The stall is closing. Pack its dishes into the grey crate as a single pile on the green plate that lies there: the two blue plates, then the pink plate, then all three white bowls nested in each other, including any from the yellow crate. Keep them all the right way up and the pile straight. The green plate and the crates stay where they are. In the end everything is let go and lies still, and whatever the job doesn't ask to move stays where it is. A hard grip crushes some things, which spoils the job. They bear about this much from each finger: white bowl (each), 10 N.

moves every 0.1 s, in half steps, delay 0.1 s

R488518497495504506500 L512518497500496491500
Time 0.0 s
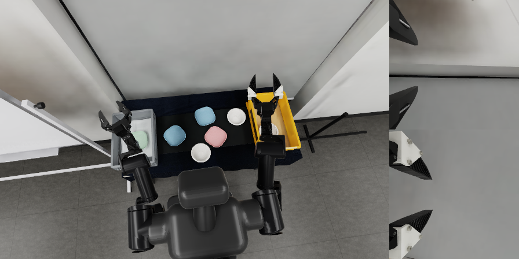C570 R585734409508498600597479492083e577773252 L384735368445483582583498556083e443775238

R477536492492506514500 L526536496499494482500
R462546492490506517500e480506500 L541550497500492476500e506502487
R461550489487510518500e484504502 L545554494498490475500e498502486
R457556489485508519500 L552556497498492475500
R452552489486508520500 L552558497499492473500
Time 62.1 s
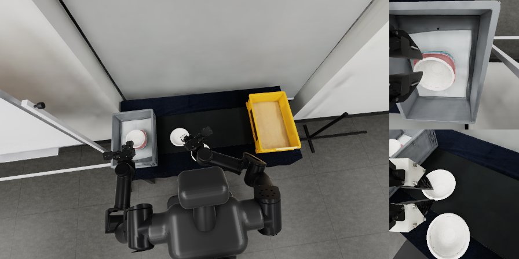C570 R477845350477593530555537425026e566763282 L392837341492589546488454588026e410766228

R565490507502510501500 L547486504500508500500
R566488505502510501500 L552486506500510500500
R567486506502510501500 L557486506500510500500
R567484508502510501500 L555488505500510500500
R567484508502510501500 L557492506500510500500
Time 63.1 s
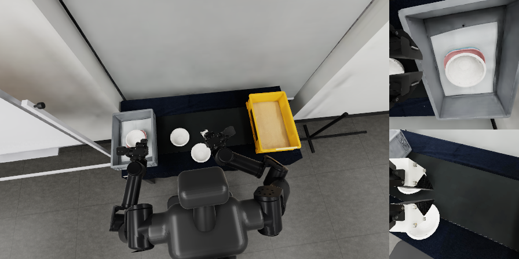C570 R510837355483591537541540418026e589760276 L416833343499589545502455589026e415769228

R565482507501510503500 L557500506498510499500e525512507
R567484508501510503500 L555502509501510498500
R569484507502510501500 L553504509503510499500
R567484506502510501500 L555506505500510500500
R567484508504510502500e535488470 L555508505500510500500
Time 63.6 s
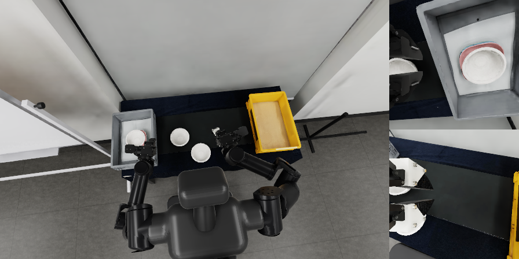C570 R527833357485591539533542415026e600756271 L430834344504589545509455589026e420771230

R568484509504510502500e534488469 L554510507500510500500
R568486504502510501500 L553514504498510499500
R567486506502510501500 L552514506500510500500
R567486508502510501500 L550518507500510500500
R569486507502512501500 L551520503498510499500
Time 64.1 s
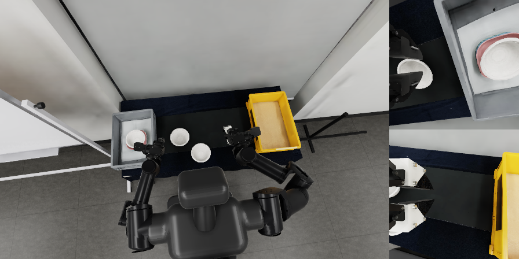C570 R544829360488590543525544414026e609751265 L443837345508589544516455588026e424772232

R571488508502512501500 L550522505500510500500
R569490507502510501500 L550522507500510500500
R542494504 L530516502499506502500
R536496503500504500500e508496482 L523514502499506502500
R536498503500506500500e508496482 L527516503500506500500
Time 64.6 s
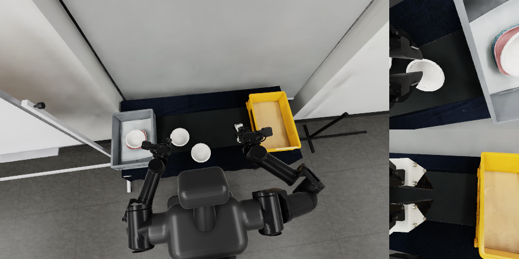C570 R559826362491589545518546413026e616745260 L453842346510590543522456587026e428773235

R542500504502508501500 L529516504500506500500
R526502501 L517510501e491496511
R522504499 L513508501500504500500e486494511
R520504500500502500500 L512510503
R523504502 L514510502
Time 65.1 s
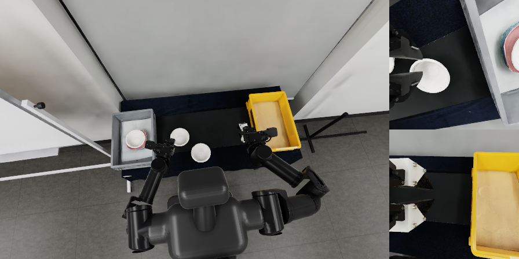C570 R566825363492588546515547413026e618743257 L458845346512590542525456586026e427773237

R517506501500504500500 L513508501500504500500
R517504501 L510506502
R515504500 L510506502
R517504501500502500500 L511506500e491496509
R515504500 L510506502500502500500e489496510
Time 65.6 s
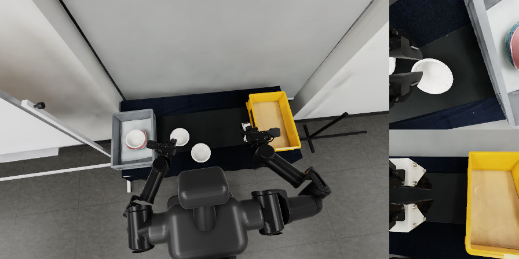C570 R571826363493588546513547413026e620742256 L460847346513590542526456586026e428773238

R507504499 L504504502
R503504499
hold
hold
L497522501
L495542502
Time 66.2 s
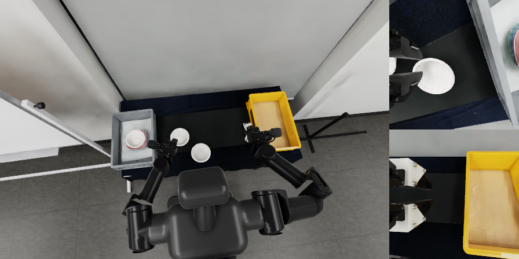C570 R572826364494588547512547413026e620741256 L461848347513590542527456586026e427772240

L496556505499502502500
L503558512
L505550513
L503538512
L503520508498502499481
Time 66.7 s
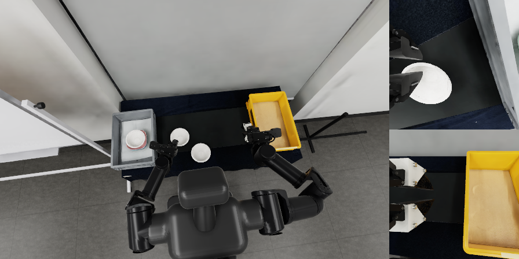C570 R572826363494588546512547412026e620741256 L461860349513590542527456585026e430772244

L501506503500502500481
L501498503500500500487
hold
hold
hold
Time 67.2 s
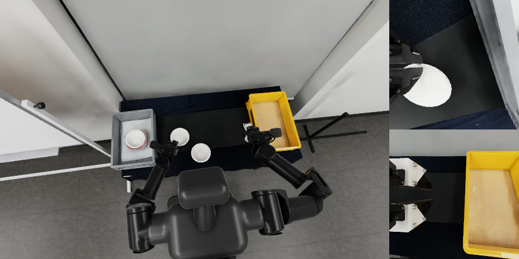C570 R572827363494588546512547412026e620741256 L461862350514590542528456585008e430772246

hold
L500474500
L500450500
L492420503
L485402500e461492480
L475402502e457490483
L473414501
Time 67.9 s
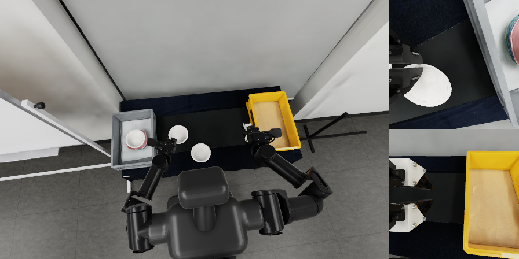C570 R572827363494588546512547412026e620741256 L459845350513590541528457586007e426771243

L483454499
L492484503
hold
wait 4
L477488496500496500500
L456476495500490500500
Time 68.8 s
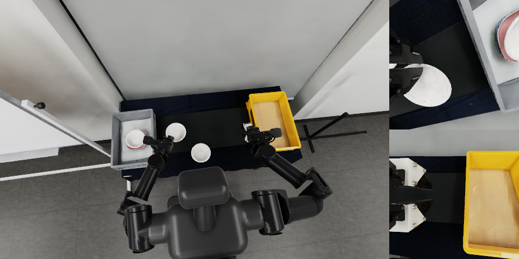C570 R572827363494588546512547412026e620741256 L456837349514590542528456586007e421770241

L441470500502486501500
L439470499502488501500
L436474495500488500500
L434474496500486500500
L434478496502486501500
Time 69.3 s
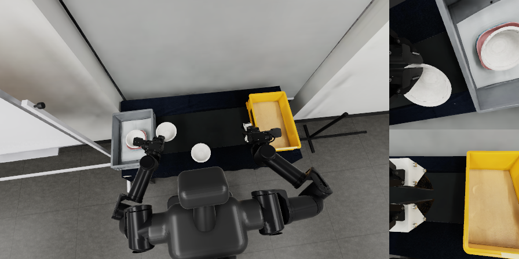C570 R572827363494588546512547412026e620741256 L441830348509590543518456588007e416768237

L433482498502488501500
L432488496500488500500
L429488497500486500500
L429494497500486500500e491496485
L429496497502488501500e492498488
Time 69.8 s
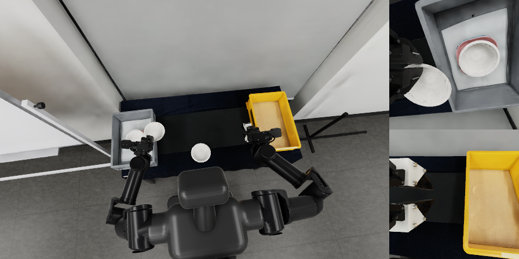C570 R572827363494588546512547412026e620741256 L424826347504590544508456589007e411766234

L430504495500486500500
L431510493500486500500
L430514495500486500500
L429518492500486500500
L458512496500492500500
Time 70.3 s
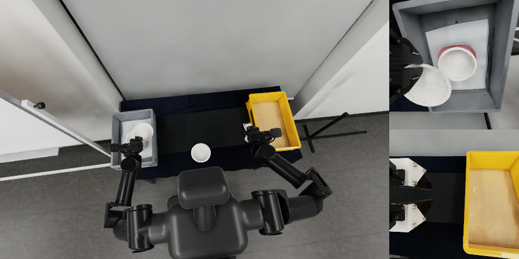C570 R572827363494588546512547412026e620741256 L406828346499589545498455589007e408765232

L465516495500494500500
L466518498500494500500
L458520496499492502500
L477512498
L482510501500496500500
